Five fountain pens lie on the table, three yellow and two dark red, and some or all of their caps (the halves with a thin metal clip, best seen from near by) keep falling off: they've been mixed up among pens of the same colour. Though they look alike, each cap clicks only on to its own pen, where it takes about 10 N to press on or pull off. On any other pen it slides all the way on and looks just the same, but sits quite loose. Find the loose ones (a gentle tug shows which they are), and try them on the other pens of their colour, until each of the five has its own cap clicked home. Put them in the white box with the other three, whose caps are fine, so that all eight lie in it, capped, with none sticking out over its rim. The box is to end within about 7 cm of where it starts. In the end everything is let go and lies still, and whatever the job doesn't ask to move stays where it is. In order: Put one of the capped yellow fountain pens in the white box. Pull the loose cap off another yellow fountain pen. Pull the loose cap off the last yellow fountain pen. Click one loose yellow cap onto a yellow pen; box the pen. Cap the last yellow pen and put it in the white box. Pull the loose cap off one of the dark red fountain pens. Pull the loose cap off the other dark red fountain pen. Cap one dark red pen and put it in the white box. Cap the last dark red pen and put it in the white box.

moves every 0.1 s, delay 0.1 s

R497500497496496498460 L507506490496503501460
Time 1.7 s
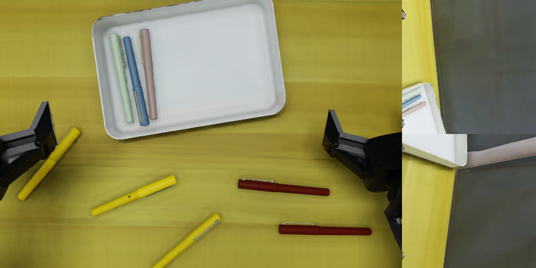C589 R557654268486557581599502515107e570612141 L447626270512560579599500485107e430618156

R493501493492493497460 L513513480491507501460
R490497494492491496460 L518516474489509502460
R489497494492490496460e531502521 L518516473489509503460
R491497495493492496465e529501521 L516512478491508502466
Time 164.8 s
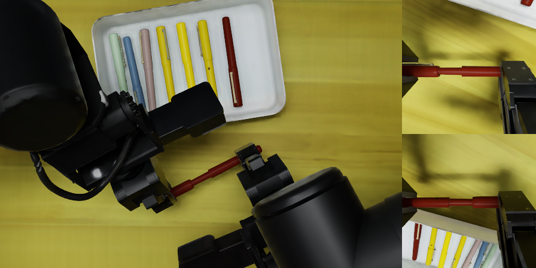C589 R517659249480588543460453579012e583561247 L488660234524588459538453421016e413567244

L502501498
L501503499
L502502501
L503499502
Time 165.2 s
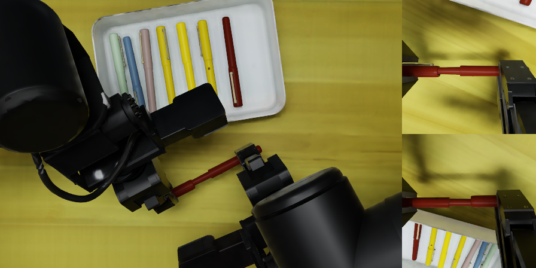C589 R517659249480588543460453579012e583561247 L489661234524588459538453420016e413568244

L502499502
hold
hold
hold
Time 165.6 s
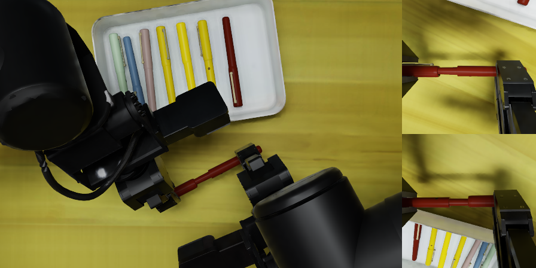C589 R517659249480588543460453579012e583561247 L489660234524588459538453420016e414568244

L502499502
L504499503
L506499503
L504500502
L504500503
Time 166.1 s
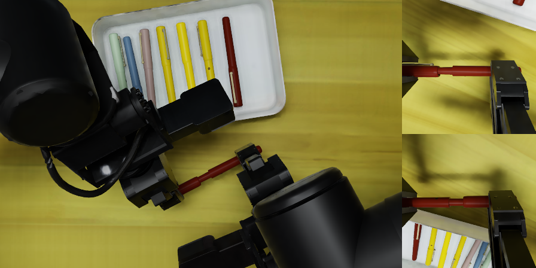C589 R517659249480588543460453579012e583561247 L491660235524588459538453420016e416568245

L505500503
L506500504
L504500503
L504500503
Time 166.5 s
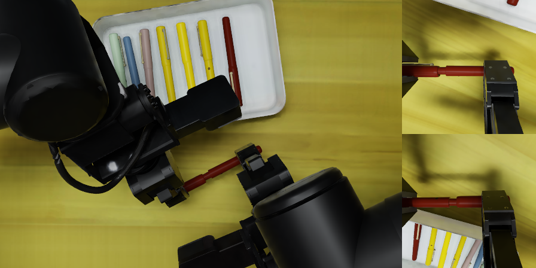C589 R517659249480588543460453579012e583561247 L492660236524588459538453420016e417568246

L505500503
L506500504
L504500503
L502500502
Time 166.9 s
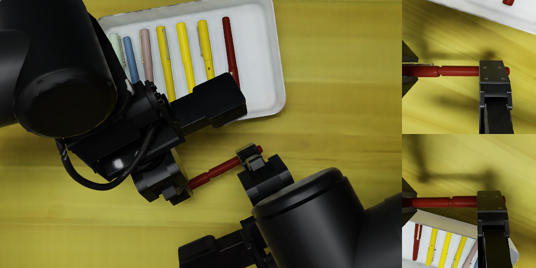C589 R517659249481588543460453579012e583561247 L494660236523588459538453420016e419568246

L502499502
L502499502
L502500502
L502500502
L502499502
L502499501
R498500499 L504500502
R496500498 L505500503
R494500497 L506499504
R493500496 L507499504
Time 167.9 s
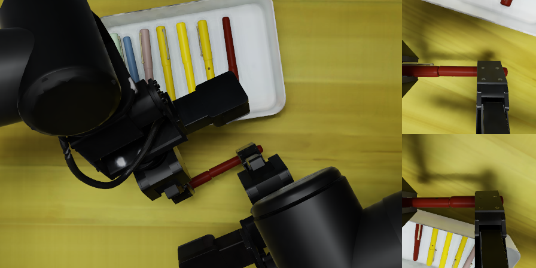C589 R517660249481588543460453579012e582561247 L494660237523588459538453420016e420568247

R494500496 L506499503
R492499495e492498503 L507499503
R492499495e493497503 L506499503
R492499496 L506498504
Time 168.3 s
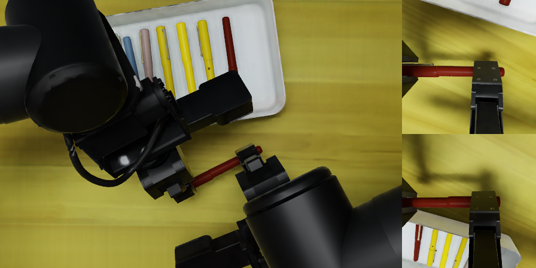C589 R517660249483588544460453579012e581561248 L495661237522588459538453420016e421568247

R492499496 L506498503
R492499496 L506498503
R492499496 L506498503
R492499496 L506498503
R492499496 L506498503
R492499496 L506498503
R495499497 L504498502
R497499498 L502498501
R499498499 L501498500
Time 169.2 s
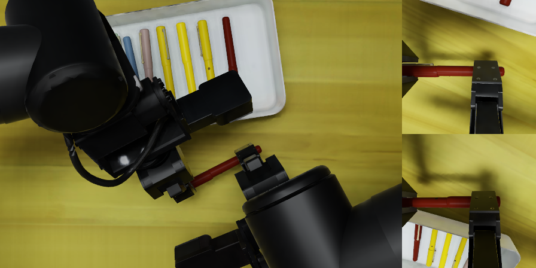C589 R517660248482588543460453579012e581560248 L494661237522588459538453421016e420568247

R501499500 L500499500
R502499501 L498499500
R503499502 L497500499
R503500502 L498500500
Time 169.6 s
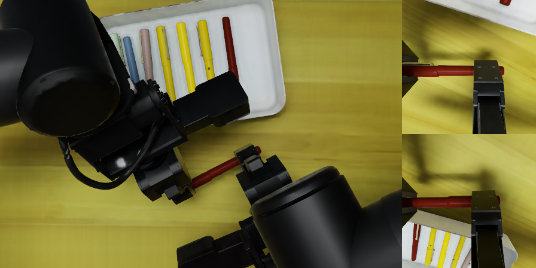C589 R517659248480588542460453579012e582559248 L494660237524588459538453420016e419568246

R503500501 L498500499
R503500501 L498501499
R503501501 L498501499
R503501501 L498501499
R502501501 L498501499
R502501501 L498501499
R502501501
R502501501
R502500501
R502500500500501499521 L499500500
R501500500500501499521 L500500500
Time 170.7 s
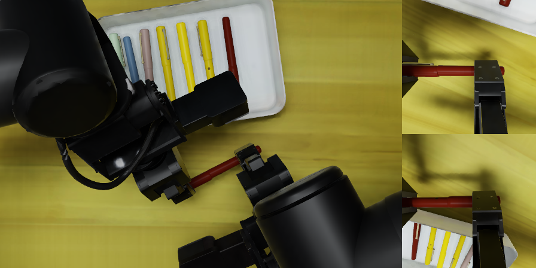C589 R517659249480588543460453579014e582559248 L494660237524588460538453420016e419568246

R500500500499500500517
R498498499499499501505 L502500501
R509486496 L502500500
R518476492499500500500 L502499500
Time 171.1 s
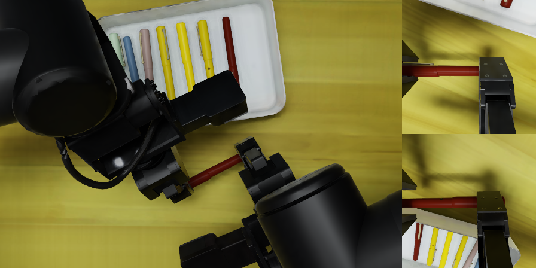C589 R518659248480589542460454579031e583558247 L494660237524588460538453420016e419568246

R514482496 L502499500
R516489492495502497500 L505499504501496500490
R524492483489503495500 L507499508503492501490
R521491487491503496500 L506499507503493501490
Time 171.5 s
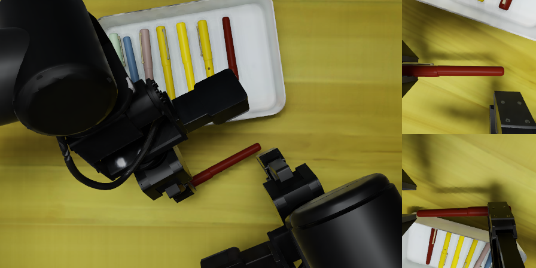C589 R527652243485593534461462584031e590551245 L495660238525589463543455422016e419568246

R521495486489503495500 L509499511503490502490
R525498479485504494500 L512499515504486503490
R527498479484505494500 L514498518505484504490
R527499478484505493500 L514498517504484504490
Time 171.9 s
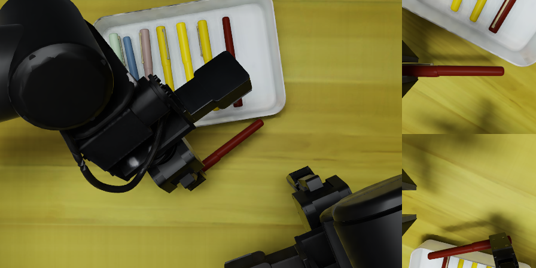C589 R537652234494599515464484592031e596544243 L499660244527593473559462429016e419569246

R523499483487504495500 L514498517504484504490
R519500486489503496500 L514499517504484504490
R511500493494501498500 L515498516504484505490e504510498
R502500499 L515498515503484505490e506511498
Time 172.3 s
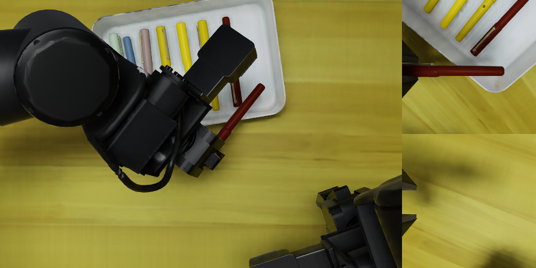C589 R545652228500600500467500594031e599541240 L504660251524596486577472443016e420571246

L516498515502484504490
L514498516503484505490
L515498516502483505490
L515498515501484505490
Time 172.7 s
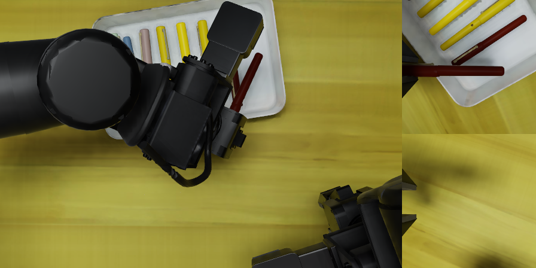C589 R545652229500600500467500594031e600540240 L509659257520598494589479460016e423574246

L515498516501484506490
L515497516501483506490
L515497516501484506490
L514498515501485505490e519510500
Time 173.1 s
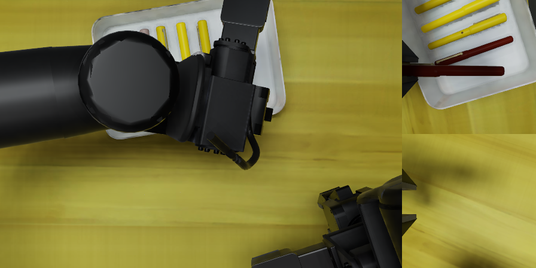C589 R545652228500600500467500594031e600540240 L515659264510599500598490485016e430577247

L510498509500491503490e513508500
L509499506499492502490
L508499509500491503490
L508498508500492502490
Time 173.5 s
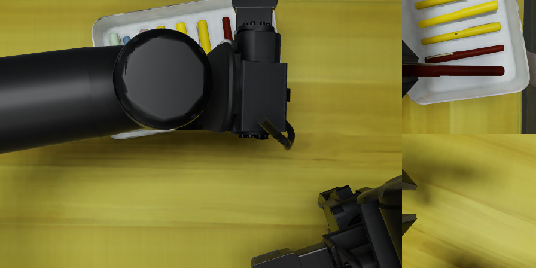C589 R545652228500600500467500594031e600540240 L519658268505600502600495499016e436579247

L507498506500493502490
L504499504500496501490
L505499503499497501490e508493504
L504499505499495501490e509491505
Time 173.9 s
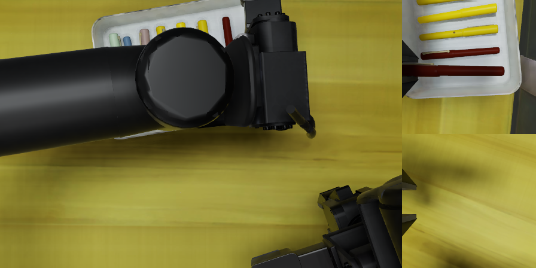C589 R545652228500600500467500594031e600540240 L520658269503600501600497506016e440579247

L504498507501495502490
L503499506500495502490
L503499503500497502490
L502499502
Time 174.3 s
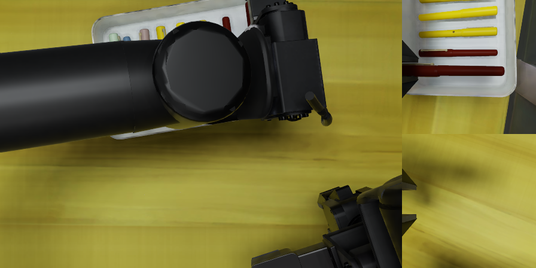C589 R545652228500600500467500594031e600540240 L522658271500600501599500513016e443577248

L502499501
hold
hold
hold
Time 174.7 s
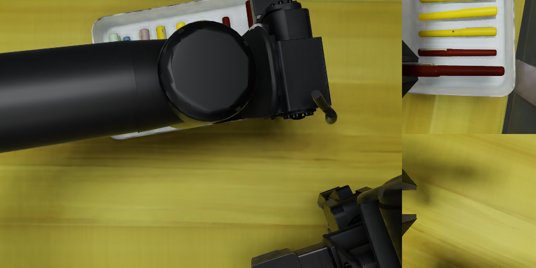C589 R545652228500600500467500594031e600540240 L522658271499600501599500513016e444578248

L500511500
L500522501
L499529498
L499528498
L499523498
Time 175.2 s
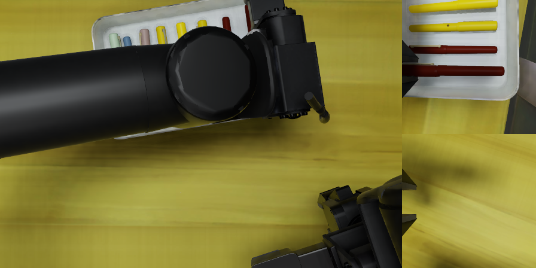C589 R545652228500600500467500594031e600540240 L522667272500600502599500513016e446581247

L499520498
L500515498
L500511498
L500507499
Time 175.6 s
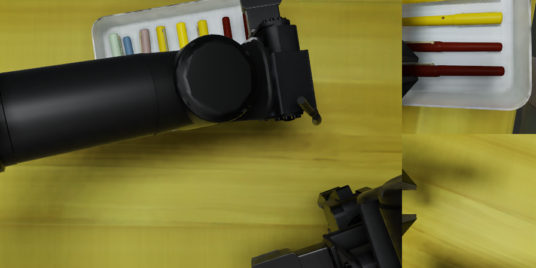C589 R545652228500600500467500594031e600540240 L522673272500600502599500513016e448583245

L500504499e499507496
L500502499500500500514e499506497
L500501499499500499512
L499501501499500499510
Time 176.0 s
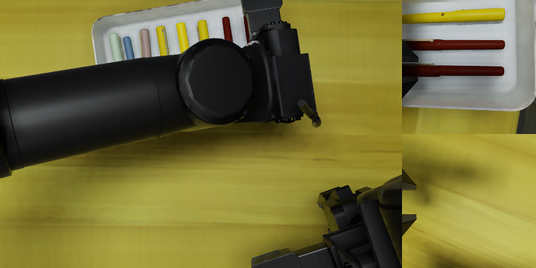C589 R545652228500600500467500594031e600540240 L522674271499600502599500512025e448585245

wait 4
L500499500
hold
L500485499
L500470499
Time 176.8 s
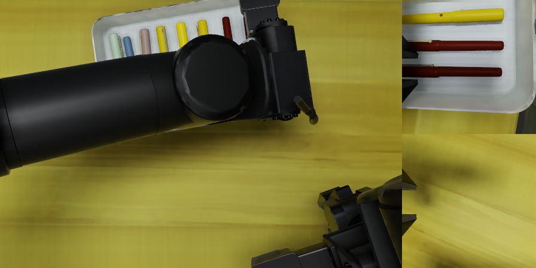C589 R545652228500600500467500594031e600540240 L522672271500600500599500513027e447584245

L497462501
L493463500501502500500
L492466499
L483475496501504499505
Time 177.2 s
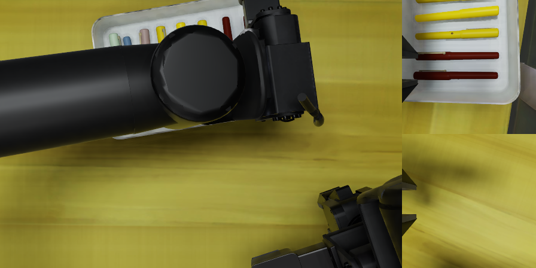C589 R545652228500600500467500594031e600540240 L519658271499600501599501511027e439579247

L472483493500507499505
L467488492500507500500
L468492491500507500500
L466497489500508501500e470483497
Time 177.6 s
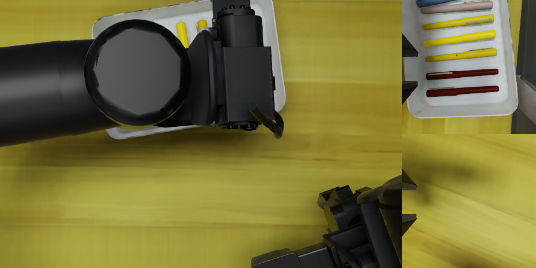C589 R545652228500600500467500594031e600540240 L508652268501600501600499501031e428574247

L465499490500508501500e471482496
L464498491500508501500
L464500490500508500500
L465500490500508500500
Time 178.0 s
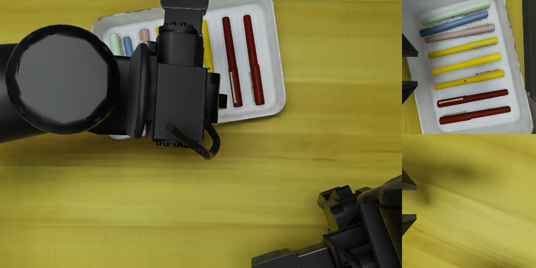C589 R545652228500600500467500594031e600540240 L495652265501600501600499491031e417570245

L465500489500508501500
L465500490500508501500
L465500490500507500500
L465499490500507500500
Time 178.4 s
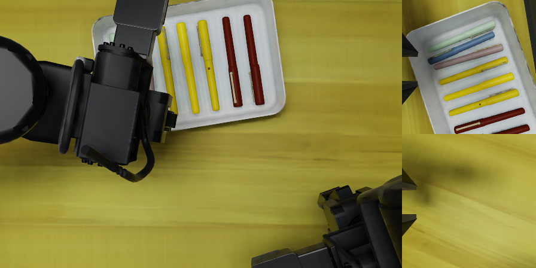C589 R545652228500600500467500594031e600540240 L479652261501600501598499478031e405566239

L465499489500508501500
L466500490500508501500
L465500490499507500500
L464499490499507500500
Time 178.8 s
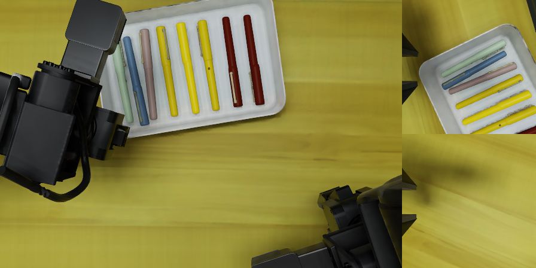C589 R545652228500600500467500594031e600540240 L465652257501600500594499467031e395562232

L465499490500507501500
L467500490500507501500e482498478
L470500490500507500500e484499479
L475500492500505499500
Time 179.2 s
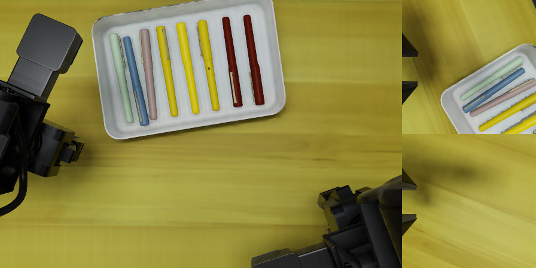C589 R545652228500600500467500594031e600540240 L453652254500600500591500458031e388560225

L480499494500504500500
L488499498
L491499498500503500500
L491499497500503500500
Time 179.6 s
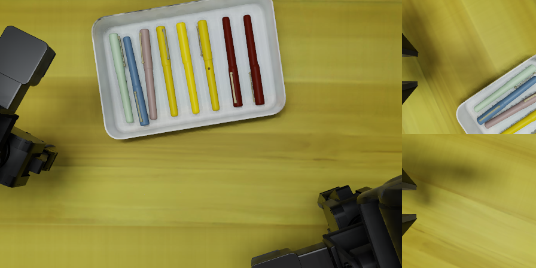C589 R545652228500600500467500594031e600540240 L445652252500600500588500453031e384559220

L490499498
L493499499500502500500
L494499499
L494499500501502500500
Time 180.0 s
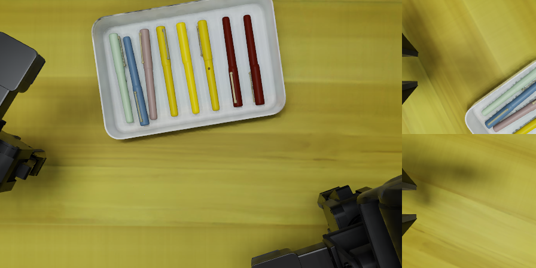C589 R545652228500600500467500594031e600540240 L442652251500600499587500450031e383558218

L493499499
L494499499
L496499499
hold
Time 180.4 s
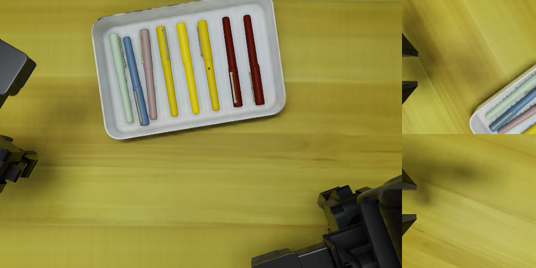C589 R545652228500600500467500594031e600540240 L439652250500600500586500449031e382558216

hold
hold
hold
hold
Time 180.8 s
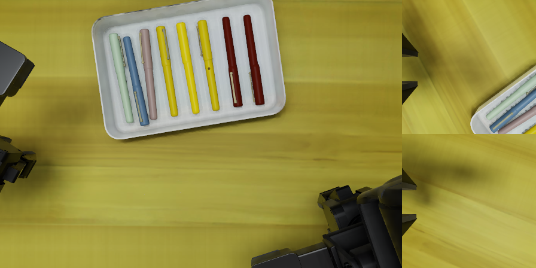C589 R545652228500600500467500594031e600540240 L439652250500600500586500449031e381558216

hold
hold
hold
hold
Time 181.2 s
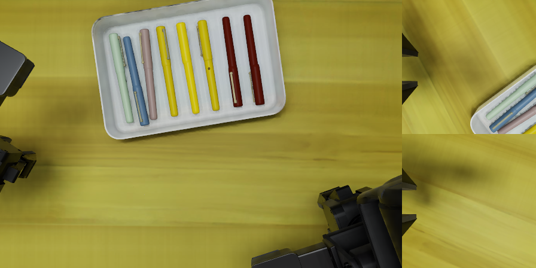C589 R545652228500600500467500594031e600540240 L439652250500600500586500449031e381558216

hold
hold
hold
hold
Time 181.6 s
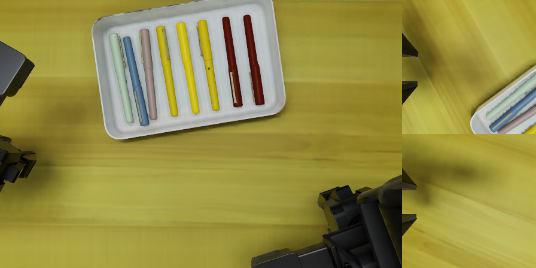C589 R545652228500600500467500594031e600540240 L439652250500600500586500449031e381558216

done
